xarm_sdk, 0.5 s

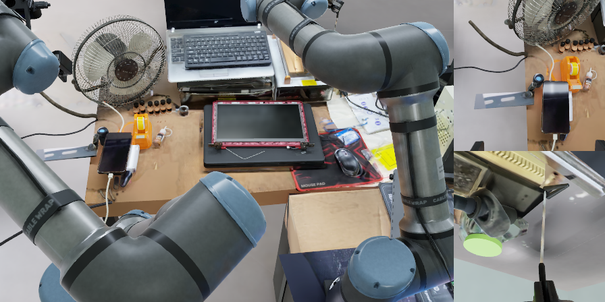R 867 -402 252, 36 -63 -68, 82 56 -8, 7. L 374 367 413, 46 -1 -89, -1 -100 1, 88. Camera -391 25 1032, 66 -4 -75, -6 -100 0
right.set_servo_cartesian([867.3, -401.8, 251.6, -173.0, 46.4, 129.5])
right.set_gripper_position(64)
left.set_servo_cartesian([374.1, 366.5, 412.9, 179.1, -27.7, 0.0])
left.set_gripper_position(850)

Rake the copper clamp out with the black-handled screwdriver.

right.set_servo_cartesian([864.2, -402.6, 227.7, -172.9, 46.4, 129.6])
right.set_gripper_position(1)
